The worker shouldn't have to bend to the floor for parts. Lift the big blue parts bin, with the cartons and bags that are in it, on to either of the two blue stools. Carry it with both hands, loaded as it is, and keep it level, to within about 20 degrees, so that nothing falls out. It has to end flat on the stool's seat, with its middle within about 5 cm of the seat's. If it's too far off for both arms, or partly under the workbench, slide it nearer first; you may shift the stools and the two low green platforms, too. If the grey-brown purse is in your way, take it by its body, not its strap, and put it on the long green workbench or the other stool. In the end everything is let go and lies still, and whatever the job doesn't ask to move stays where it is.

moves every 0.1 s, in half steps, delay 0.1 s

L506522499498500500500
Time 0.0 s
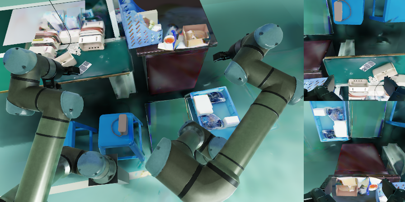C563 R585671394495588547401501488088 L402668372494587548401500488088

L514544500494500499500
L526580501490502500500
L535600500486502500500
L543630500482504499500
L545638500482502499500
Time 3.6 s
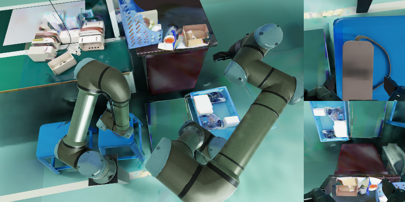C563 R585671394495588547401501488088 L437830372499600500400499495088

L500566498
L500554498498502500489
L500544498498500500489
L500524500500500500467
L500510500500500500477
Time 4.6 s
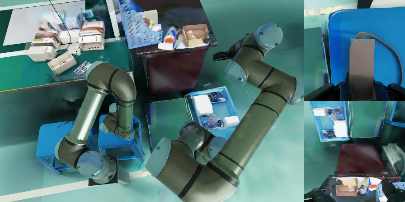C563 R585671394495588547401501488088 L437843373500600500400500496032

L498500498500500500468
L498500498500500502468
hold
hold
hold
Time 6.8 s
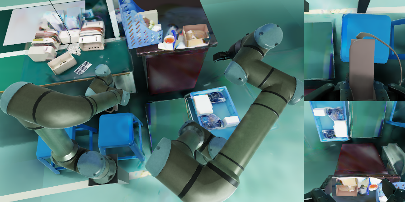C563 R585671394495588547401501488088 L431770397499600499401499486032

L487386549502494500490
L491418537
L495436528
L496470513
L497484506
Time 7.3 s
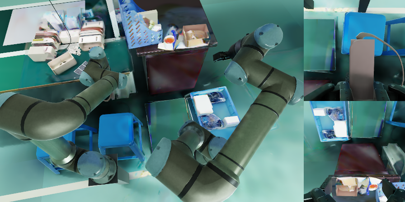C563 R585671394495588547401501488088 L429750405499600499401499483032

hold
hold
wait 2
L496500522
L493500541
L486498577
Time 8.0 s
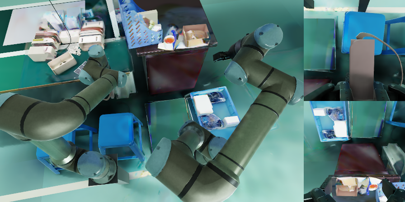C563 R585671394495588547401501488088 L429748408499600500401499483032

L483498595
L478498622
L474500632
L473500641
L473500639
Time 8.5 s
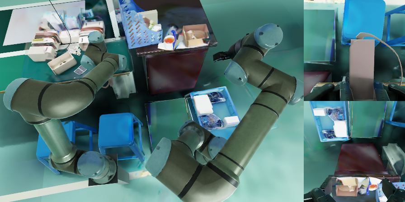C563 R585671394495588547401501488088 L424748432499600500401499483032

L473502641
L473502641
L474512636
L475522630
L481542594
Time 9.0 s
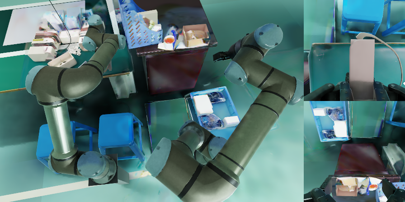C563 R585671394495588547401501488088 L418748464499600500401499483032

L488556567
L495556528
L498542514
L500532500
L500532498
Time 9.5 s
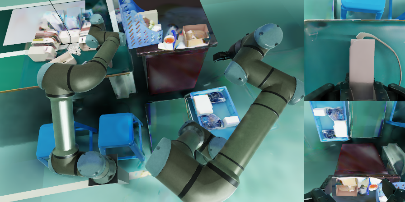C563 R585671394495588547401501488088 L416759475499600500401499483032

L500520500
L500510500
L500506500
L500506500
L500506500
L500506500
L500506500
L500506500
L500506500498498500529
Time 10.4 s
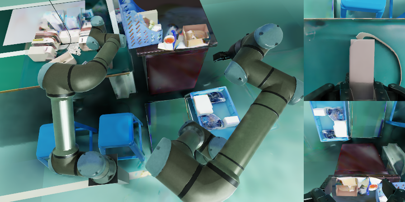C563 R585671394495588547401501488088 L416761475499600500401499483032

L500506500498498500529
L500504500498498500540
L500504498500500500540
L500482500500500500527
L500462500500500500513
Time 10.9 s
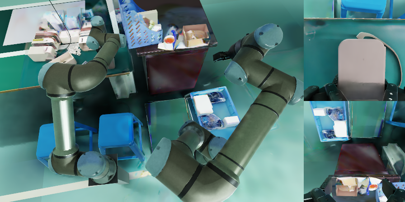C563 R585671394495588547401501488088 L416761475499600499402499482073

L500426500
L500408498
L503410474
L506426452
L508452445
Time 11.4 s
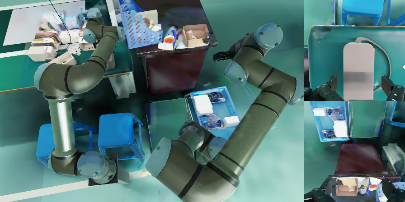C563 R585671394495588547401501488088 L417744471499600499402499482080

L506466454
L503484474
L502492488
hold
hold
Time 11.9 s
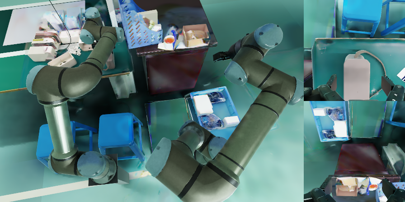C563 R585671394495588547401501488088 L417740465499600499402499482080

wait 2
R506522499498494500500
R511544496496488499500
R521582494494480497493
R526602492492474497493
R534628490491468496486
R536638490489464496492
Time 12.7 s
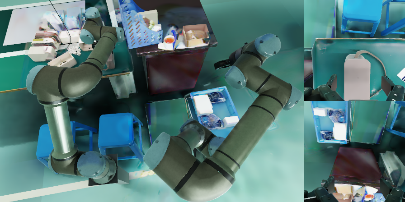C563 R589686393491590543403502475081 L417740465499600499402499482080

R539648489489462496487
R539646489489462496493
R541646487487464496487
R541646489487464496492
R539648489487462496487
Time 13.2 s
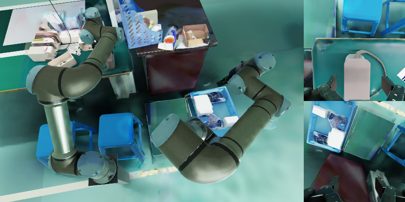C563 R598719390483594530415502448064 L417740465499600499402499482080

R539648487489462496493
R539648487489462496488
R539646487489464496493
R537648486489464496487
R535648484489464496493
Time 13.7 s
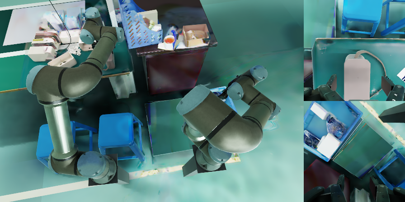C563 R608756387480597515436498423048 L417740465499600499402499482080

R536648482489464496487
R536646480489466496493
R534646478491468496488
R533648475491468496493
R531648475491468496487
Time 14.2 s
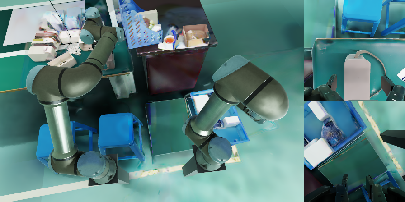C563 R615786384481598502457494410033 L417740465499600499402499482080

R531648475491468496492
R533646475492470497488
R532646471492470497494
R530646469492470497492
R528646468492472497500
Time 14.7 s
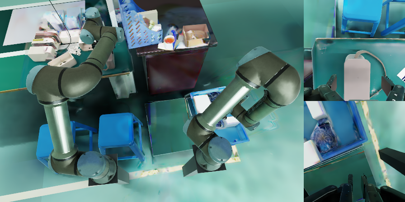C563 R622820378484598492480489403017 L417740465499600499402499482080

R528646466492474497493
R526644466492474497500
R525646462494474497493
R523646461494474497500
R523646459496476497494
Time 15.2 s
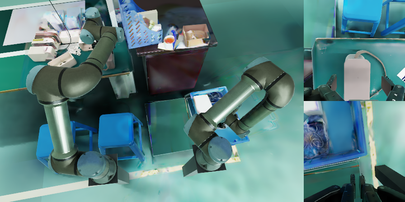C563 R629853370490598484501484401009 L417740465499600499402499482080

R522644459494478497500
R519628461496482499494
R515614464496484499500
R511584473498488500500
R508564479498490498500
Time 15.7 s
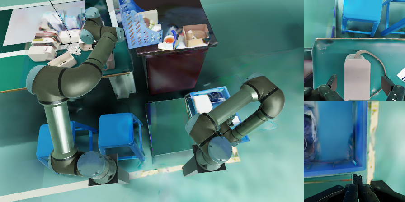C563 R633883362494598480516481403001 L417740465499600499402499482080

R504532489
R501514494
hold
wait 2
R500520498
R501540494
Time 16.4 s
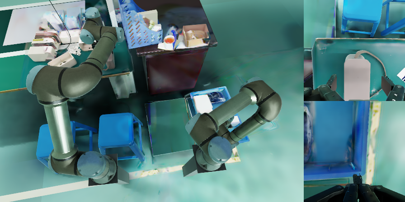C563 R634889360496598479519480404001 L417740465499600499402499482080

R500574490
R500590488
R498606487
R498610487
R498604489
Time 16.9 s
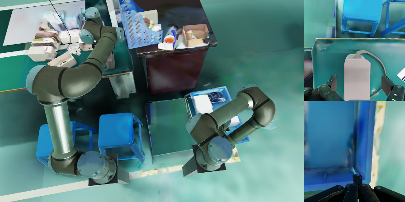C563 R634907358496598479519480404001 L417740465499600499402499482080

R499592492
R499578496
R498576498
R495558493
R492542488
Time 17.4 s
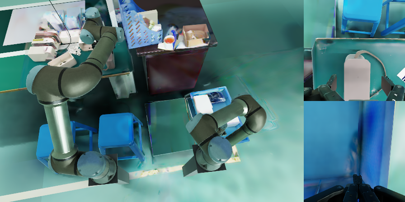C563 R634927357496598479519480404001 L417740465499600499402499482080

R487520483
R485510481
R481502480500502500499
R477500482
R459500491500508502499
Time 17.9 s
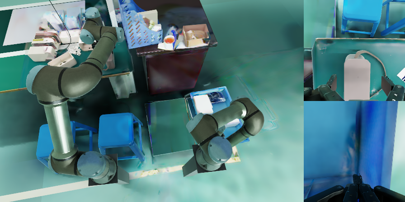C563 R630931353496598479518480404001 L417740465499600499402499482080

R443502498500512502499
R418502502500518502499
R408502504500518502499
R401502507500520502499
R403502511500520502499
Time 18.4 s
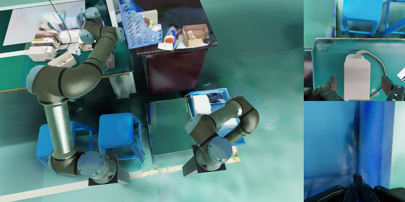C563 R617931354493598480507480402001 L417740465499600499402499482080

R404502513500520500499
R404502515500520502499
R407502520500520502499
R407502522500520502499
R408502526500520500499
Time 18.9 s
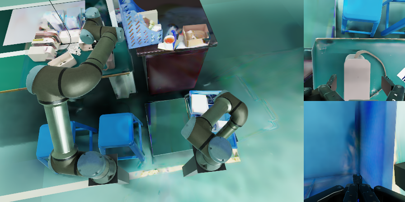C563 R597931358490598481491480402001 L417740465499600499402499482080

R500500500500500500499
R500500500500500500499
R544500483500494502499
R517500495
R507500497
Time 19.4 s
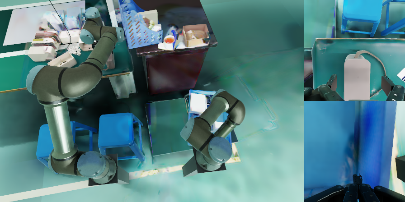C563 R595931358489598482489480403001 L417740465499600499402499482080

hold
hold
R489500502
R479502504
R471502505
R469502505
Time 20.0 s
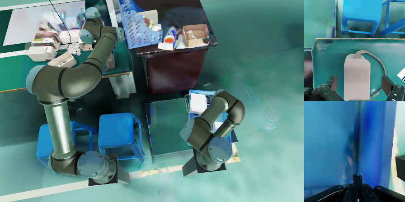C563 R593931359489598481489480403001 L417740465499600499402499482080

R471500505500502500499
R468500507
R461500511500508500499
R454498518500510500499
R444498527500514500499
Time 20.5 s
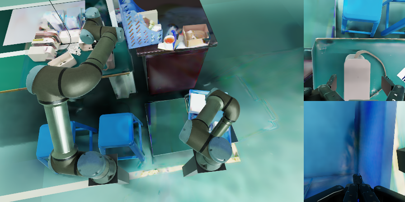C563 R586931360489598482486480403001 L417740465499600499402499482080

R439498534500516500499
R434498537500518500499
R434496537502516500499
R437496535502516500499
R436498537502516500499
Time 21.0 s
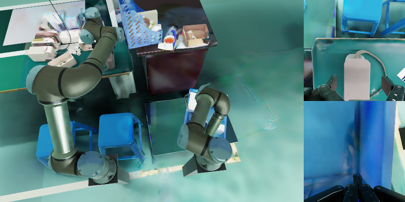C563 R572931367487598483474480406001 L417740465499600499402499482080

R436498537500516502499
R436498539500516502499
R436496539500516500499
R436498539502516500499
R436496539502516500499
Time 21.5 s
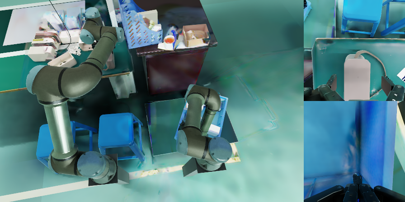C563 R557930374485598484462480410001 L417740465499600499402499482080

R436498539502518500499
R434496539500518500499
R434498539500516500499
R434496539500516500499
R434496539502516500499
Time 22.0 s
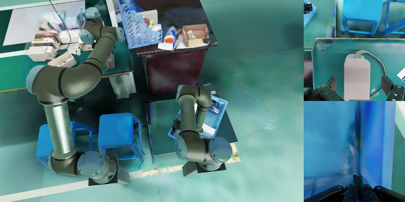C563 R541930383483598487449480416001 L417740465499600499402499482080

R434496537502518500499
R433496537502516502499
R433496535500516502499
R431496534500516502499
R431496532502516500499
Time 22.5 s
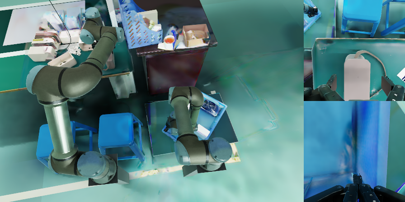C563 R528930389481598489439480423001 L417740465499600499402499482080

R431496532502514500499
R432496530502514500499
R428496528500514500500
R427496523500512500500
R427496523500510502500
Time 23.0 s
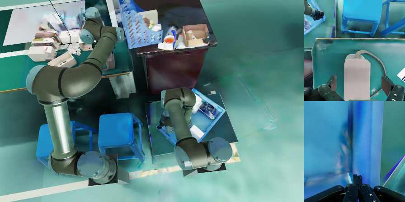C563 R513930395481598492431481431001 L417740465499600499402499482080

R427496522500510502500
R425496519500510502500
R426496515500510500500
R430494518502508500500
R500500500500500500500
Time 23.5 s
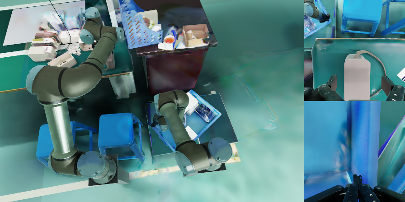C563 R499929398480598493426480436001 L417740465499600499402499482080

R500500500
R539500489
R519498493
R510500500
hold
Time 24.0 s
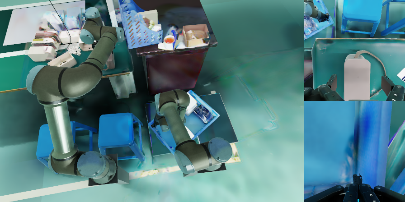C563 R501929398480598493426480436001 L417740465499600499402499482080

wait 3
R502484502 L508500479
R506468503 L518498456
R511440506 L535496419
R512426510 L545494398
R522404514 L555494374
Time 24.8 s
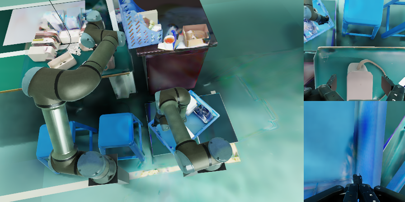C563 R502923398480598493426480436001 L421740456499600499402499482080

R527394517 L558492366
R549394523 L562496359
R563404532502500502499 L562498359
R588430540502502502514 L569518364498498498500
R598446544503502505505 L574534371498496498500
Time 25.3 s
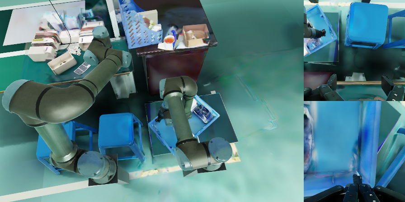C563 R512901403480598493426480436001 L435739425499600499402499482080

R607472548503502505509 L580564390496492497500
R609482548503500505500 L580584405494488497500
R611492550504502503505 L580610429492486497493
R611490548504502503500 L579620445492484497493
R611492548504502503507 L577630457491484496490
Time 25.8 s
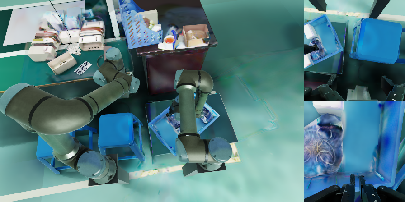C563 R537896413477597495426479437012 L453756402502600496403501474077

R613492549503502505500 L576632459491482496500
R613492551505502505508 L574634460491484496493
R613490551505502505500 L576634461492484497500
R613490553504500503507 L574634460491484496494
R613490553504502503500 L574634460491484496500
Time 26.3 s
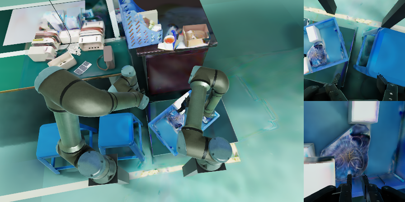C563 R562894424473596499425478437021 L471786394506599490408502462067

R613492551504502503507 L574634460491484496494
R613492549503502505505 L574634460491484496500
R613492551503500505508 L574634458491482496494
R615490551505502505500 L576632461493482495500
R613490551506502503507 L574634460493484495494
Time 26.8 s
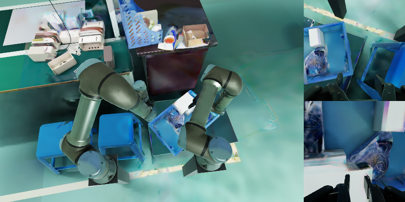C563 R588893435470595501425477437030 L488816385511598484414502450059

R615490551 L572636462492486497500
R613492551504502503507 L565638465492486497493
R615492549 L561640466492486497500
R612494546503502505508 L554644469494488497495
R612494546503500505500 L550646468494492499500
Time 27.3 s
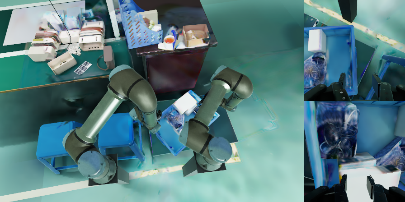C563 R614891446468595505425478438039 L504847377517597481420502440051

R608496544503502505507 L542650471496494499500
R604496543503502505500 L536650472496494499500
R589498536501502504505 L527640476
R578496532 L520626481
R553498520502500502500 L510594488
